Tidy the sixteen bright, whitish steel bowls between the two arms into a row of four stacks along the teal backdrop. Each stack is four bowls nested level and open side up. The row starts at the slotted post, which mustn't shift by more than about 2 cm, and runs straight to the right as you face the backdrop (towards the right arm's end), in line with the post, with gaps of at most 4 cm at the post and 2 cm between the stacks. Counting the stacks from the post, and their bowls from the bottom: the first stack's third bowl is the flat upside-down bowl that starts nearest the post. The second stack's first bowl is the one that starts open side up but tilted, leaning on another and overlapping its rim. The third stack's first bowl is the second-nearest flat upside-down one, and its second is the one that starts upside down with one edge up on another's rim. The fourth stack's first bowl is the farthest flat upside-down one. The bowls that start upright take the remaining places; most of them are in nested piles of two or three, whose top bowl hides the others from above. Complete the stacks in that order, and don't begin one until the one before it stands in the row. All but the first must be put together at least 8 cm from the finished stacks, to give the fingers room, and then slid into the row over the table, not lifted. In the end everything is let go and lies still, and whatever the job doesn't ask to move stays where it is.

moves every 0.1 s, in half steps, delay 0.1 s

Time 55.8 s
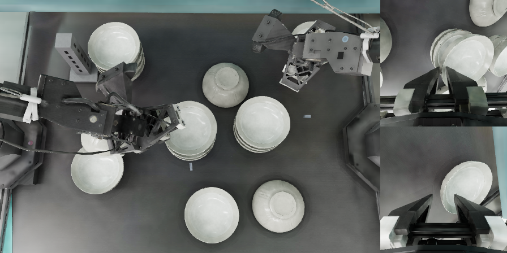C575 R567690342519592535546461579037 L488677291537592513587461531009

R505510503 L500522500
R504504501 L500514500
R504502501 L498514500
R504502499 L498512500
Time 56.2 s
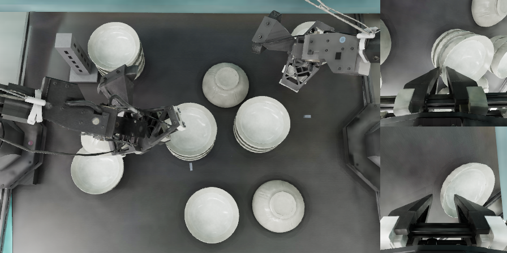C575 R568692342519592535546460580037 L488678291537592513587460531009

L500512500
R502502500500500502462 L498510500498498502519
R502500500500500502462 L500504500498500502519
R500486502500500500476 L496490499498500500514
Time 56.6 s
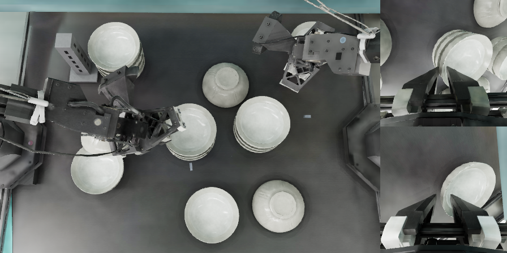C575 R568692342519592534546461580017 L488680291536592513587461531018

R500472500502500500490 L491480497
R488442492502490502490 L481448495500500500500
R473416484501480504491 L468422491500498500500
R436408456501452508491 L447394489498494498500
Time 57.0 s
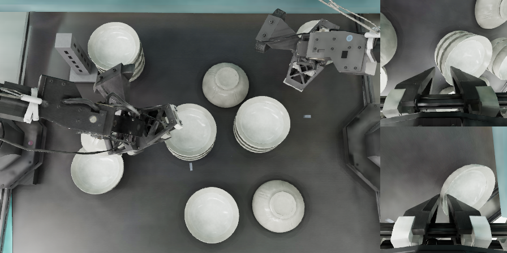C575 R569687341520592534544460580010 L485676292535593513587463533026

R407412431502428510491 L435378487497492496500
R385424410502414510491 L425372487495490495500
R380430405501410508491 L421372487495490495500
R379436401501412508491 L429388488493490495500
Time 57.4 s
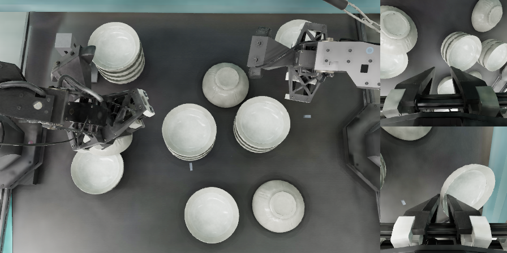C575 R556675330502592538509462592010 L473657291534593514584463539026

R379438401504414510491 L439400488493492495500
R379440397505416507491 L456430491495494495538
R376442396505418507491 L472452491497498496538
R374454392505420503491 L488472490498500498525
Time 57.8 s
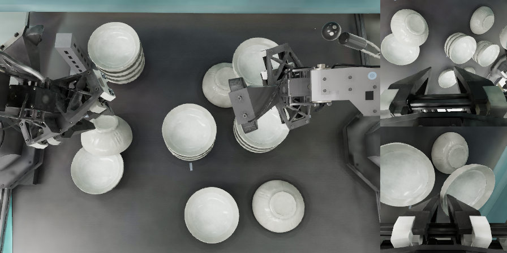C575 R538666313481592535463460584010 L462642291535592514581462545048

R376464392506422501491 L499486492498502498506
R388476402506432501491 L505490491
R399484410506440501491 L505492493
R423488432504458501491 L505492493
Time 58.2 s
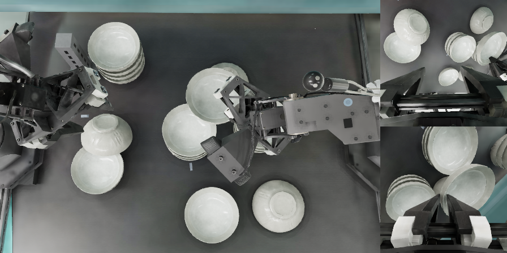C575 R522662299470591527432459561010 L461640290536592513581462545063

R445490451502472502491 L505494493
R467488471501484504491 L505494495
R479488481499490504491 L503498495
R485486486499494504491 L501500496
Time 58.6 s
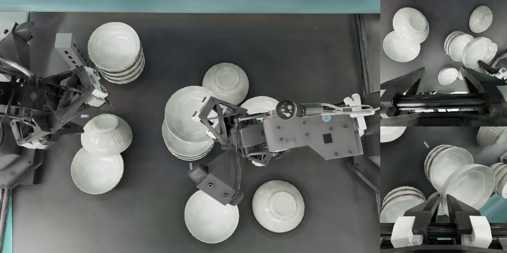C575 R513663291467591523421460546010 L461639290537592513581462545063

R486486488499496506491
R488486488499496504491
R488486490499496504491
R492490491
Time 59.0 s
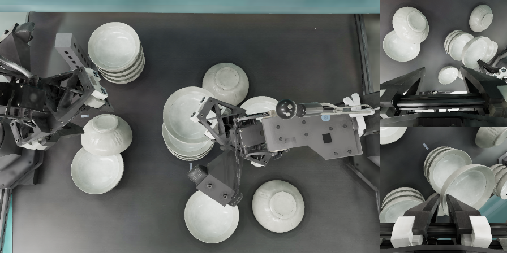C575 R512662291466591523421459546010 L461639290537592512581462545063

R495494493
R495494497
R498496498
hold
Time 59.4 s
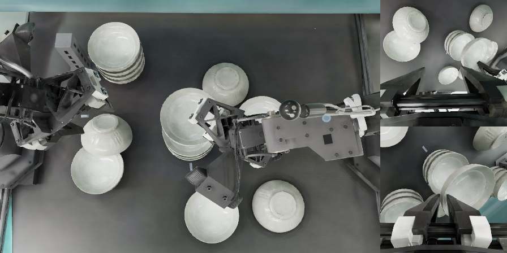C575 R511661290465591522421458545010 L461639290537592512581462545063

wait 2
R500514498502500500491
R499528494504500497491
R499556492
R503578493504500497491
R506574497
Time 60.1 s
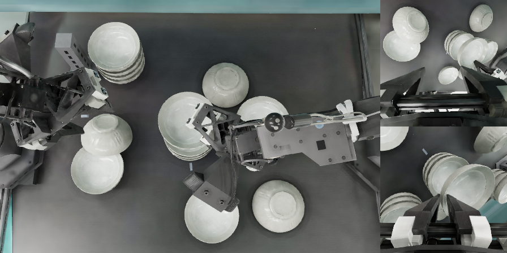C575 R510664289464591523421458544010 L461639290537592512581462545063

R508560499
R508534501
R509522503
R509512503
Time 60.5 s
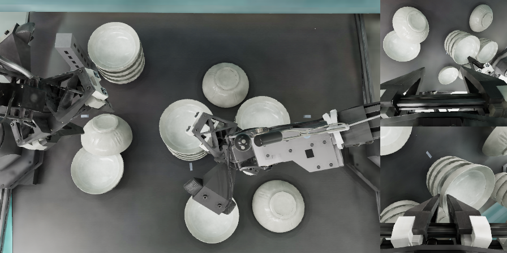C575 R510673288464590523421457543010 L461639290537592512581462545063

R509512503
R511510502
R509510503
R506508501502502498518
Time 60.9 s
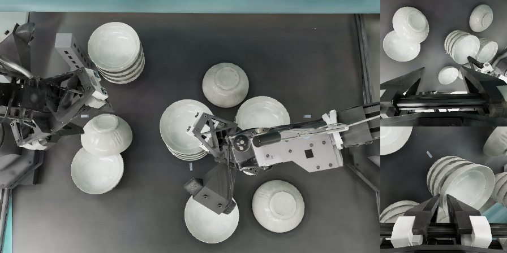C575 R510674288465590524421458544010 L461639290537592512581462545063

R504504501502502498518
R508492497500500498514 L512496498502500502500
R511480494 L523490494505504503500
R529448489 L553488487512506508500
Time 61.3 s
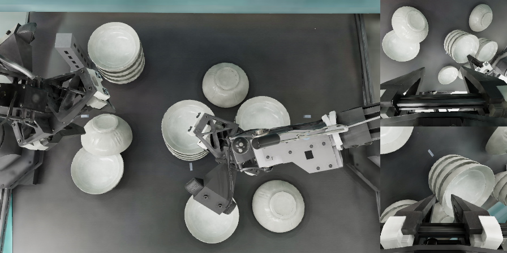C575 R511674288466591524421458544026 L463639289536592513581462544063

R544418486502500502500 L577486478518510511500
R578402495505502505500 L609488471522510512500
R604398502507502507500 L628490466527510514500
R620404514508504511500 L634512465529506515500
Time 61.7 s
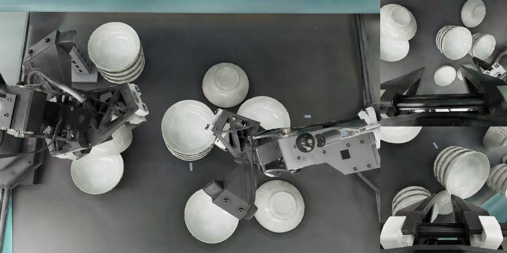C575 R518664287466590525421458544026 L475638286531593519586464537063

R625408521507506515500 L632530465529504517500
R628414523505506519500 L601572474526502522500
R628418524502504524500 L574600483525500526500
R613432519500502524511 L539622493520500531500
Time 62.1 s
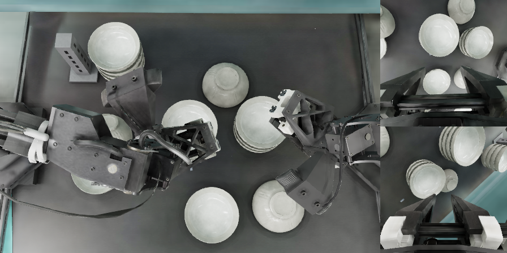C575 R542646290457585530428447545026 L499648279519592535592471527063

R596440518498500525511 L520630499518500533500
R565462511499500518507 L510630500514500532500
R542478507500500512500 L509632503513500530500
R519494505 L508614501512500524500
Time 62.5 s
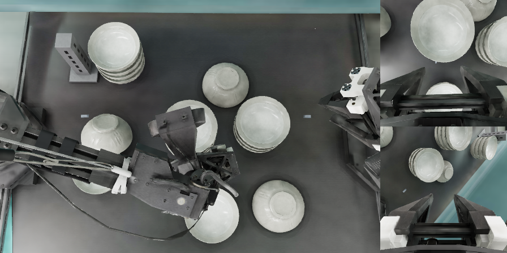C575 R558635293444578528436438546037 L503674278499590544596489525063

R504500501 L508596501509500519500
R498504502 L506560501506500511500
R496504501 L504534501505500505500
R496504501 L504506501
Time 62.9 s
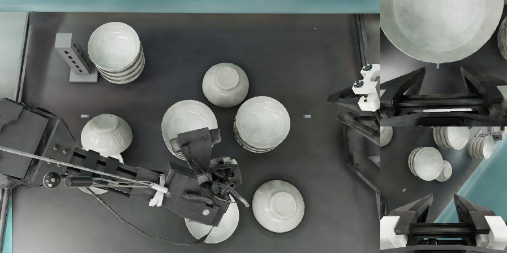C575 R559634293442577528438436545037 L503693278488587548597500524063

R496504501 L504490501
R496504501 L504482499
R498504500 L502482500
L502482502
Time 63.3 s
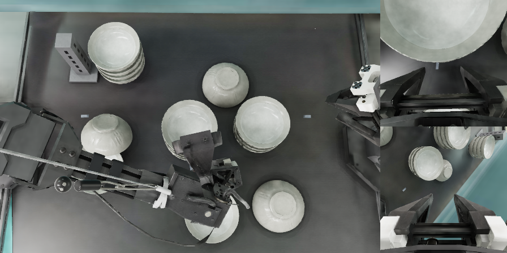C575 R559635293443577529437437545037 L503695278487586549597501524063

L502480502
L502482500
L500484500
L502484500
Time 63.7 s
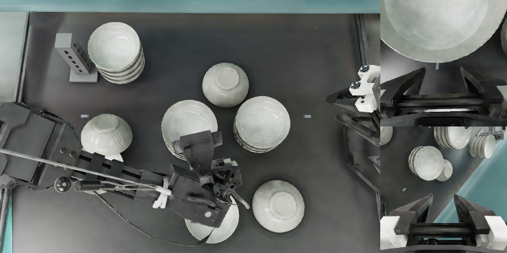C575 R559635293443577529437437545037 L503695279487586549597501523063

L502486500
L500492500
hold
hold
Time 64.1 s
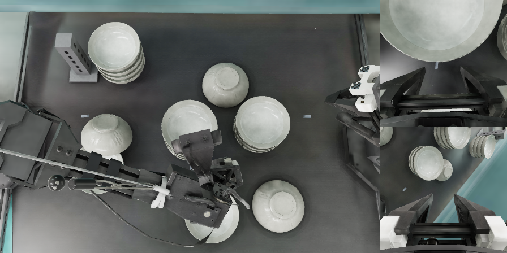C575 R559635293443577529437437545037 L504693278489586549597499524063

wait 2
L498504502
L497504507
L495512517
L494516525
L489512544
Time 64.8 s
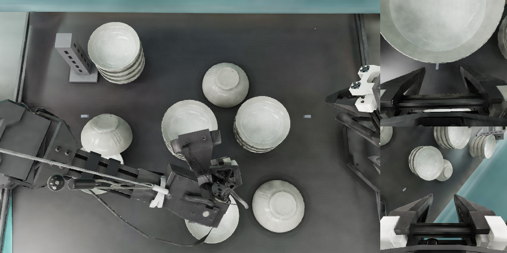C575 R559635293443577529437437545037 L503694279489586549597499523063

L487508565
L486504582
L484504584
L482506586
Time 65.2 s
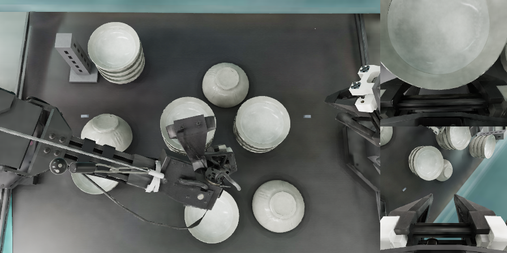C575 R559635293443577529437437545037 L501694287490586549597499523063

L481506587
L481506587
L480506585
L480506585
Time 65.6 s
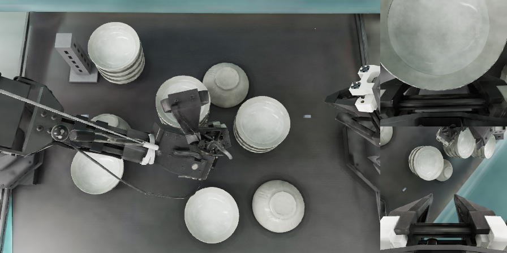C575 R559635293443577529437437545037 L498694300490587549597498523063

L479506587
L479506587
L478506583
L476506585
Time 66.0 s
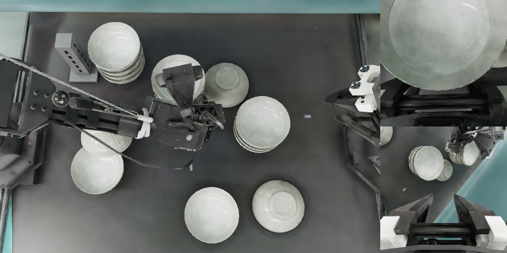C575 R559635293443577529437437545037 L496694312490587549597498523064

L478506583
L478508575
L481508566
L484508547
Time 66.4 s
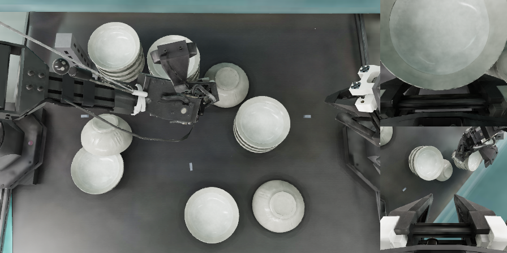C575 R559635293443577529437437545037 L493694324490586549597498523064

L488508537
L492508524
L495508515
L492508514
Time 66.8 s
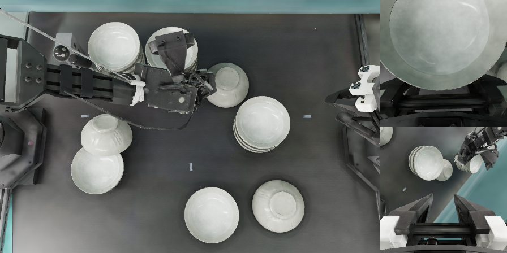C575 R559635293443577529437437545037 L492694328490586549597498523064

L492508514
L492508512
L492508514
L495496505
L499482492
L505444469
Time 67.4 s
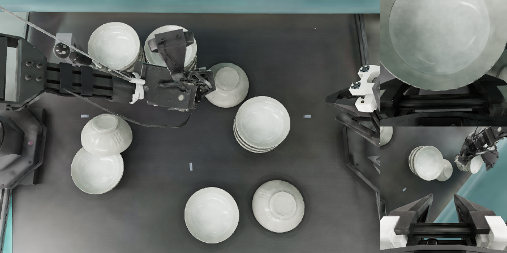C575 R559635293443577529437437545037 L491694329489586549597499523064

L515410449
R488496502506500497500 L533370444493512497500
R480494503511500494500 L542350448487526494500
R451482511527502491500 L555364476477546498500
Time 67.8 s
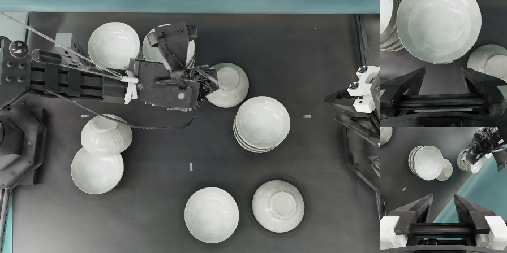C575 R558635293444577530436437544037 L493678324489587548598501520064

R426472517541502489500 L562386495470560505500
R394460522557504488500 L567442513468570516500
R373450528569506488500 L565488521467574522500
R361446530576508491500 L566534517466580524500
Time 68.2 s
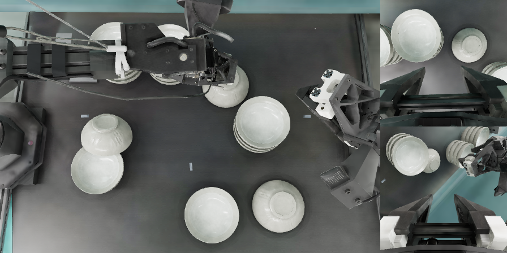C575 R548633296450573547433433532037 L501661323499593537599507486064

R359444531576510495500 L567550513465582522500
R373442528567510501500 L567558511467582518500
R391446527560510504500 L565562513466582514500
R425452525542510507500 L559560512468576505500
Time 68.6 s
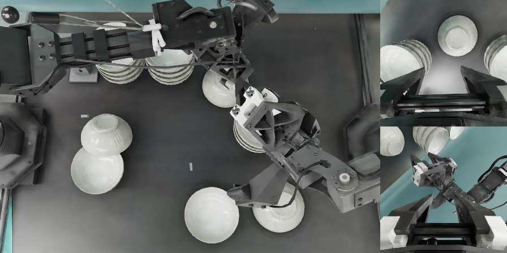C575 R520626301457545579428430501037 L511668328498599516571513431064

R451460523528508507500 L554556509472570501500
R478466516514506508500 L543538503481550497500
R494470513507504507500 L530528499485532496500
R504474511503504506500 L523512494491516495500
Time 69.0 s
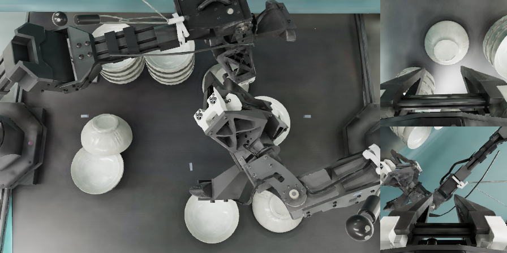C575 R511623303459532585429430491037 L517677331498600502538503408064

R506476511501504506500 L515506493495506497500
R506476511501504506500 L511502492
R506476511501504506500 L511502492
R506480509 L511502492
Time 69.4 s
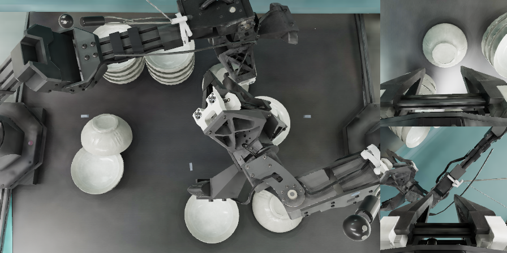C575 R511622303459531586429430491037 L518678331498600500535501406064

R505484505 L511502492
R505488503 L509500492
R504494501 L505498493
R502496500 L503500493
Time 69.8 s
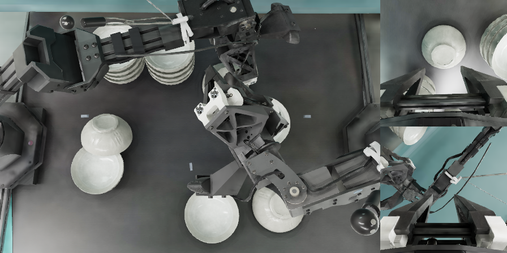C575 R512620304460530587430429492037 L519678331499600500534500406064

L501500496
hold
hold
hold
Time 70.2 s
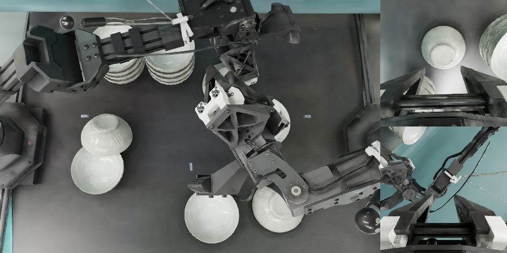C575 R512620304460530587430429492037 L520678331500600500534500406064

hold
L500510498
L500524498
L500548498
L500566498
L500558498
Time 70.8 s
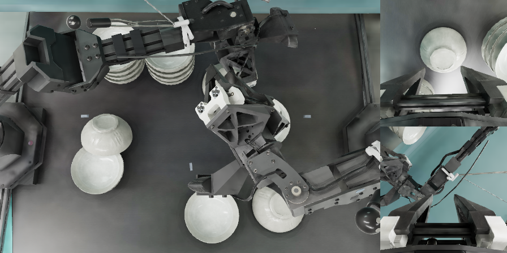C575 R512620304460530587430429492037 L520682331500600500534500406064

L497548496
L495532497
L498518498
L498510500
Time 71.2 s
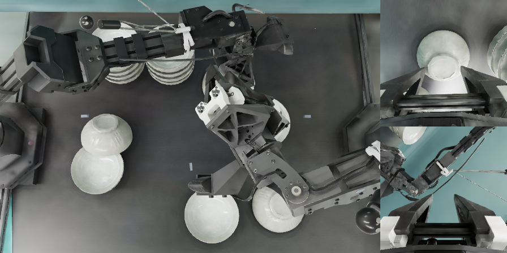C575 R512620304460530587430429492037 L520689331501600500534500406064

L497510496
L498508498
L498506498
L498504498
L497506496
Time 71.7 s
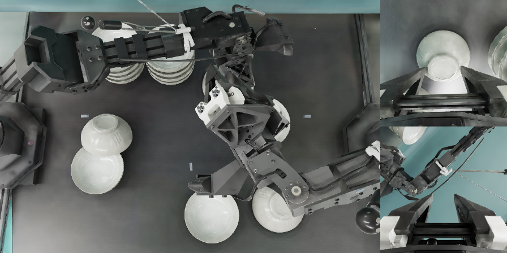C575 R512620304460530587430429492037 L520690331500600500534500406064

hold
hold
L502502498500500500460
L500500500500500500460
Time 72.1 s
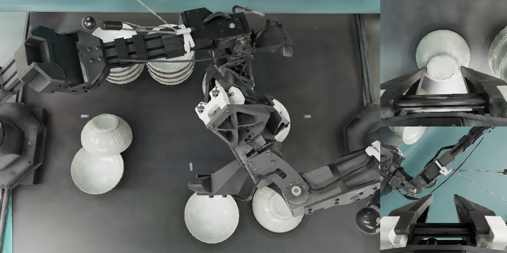C575 R512620304460530587430429492037 L520690331500600500534500406060

L500500502500500500460
L498500500500500500460
L498486502500500500460
L500476500
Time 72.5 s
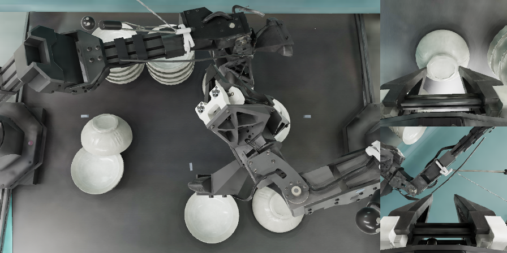C575 R512620304460530587430429492037 L520690331500600500534500406056

L498442498493504497490
L502406498488508490490
L495368497469518475490
L490330502454528457490
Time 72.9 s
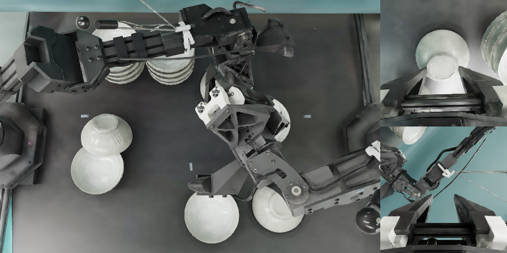C575 R512620304460530587430429492037 L519685327499600492529493405056

L481316509445530442490
L473328511443530439490
L474352502444530435490
L474368490444530433490
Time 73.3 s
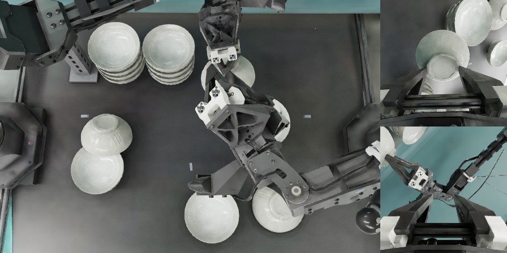C575 R512620304460530587430429492037 L516663327519591464506462408056

L474384488441522429490
L474394488441516427490
L473406495440504425490
L471414495439498427490
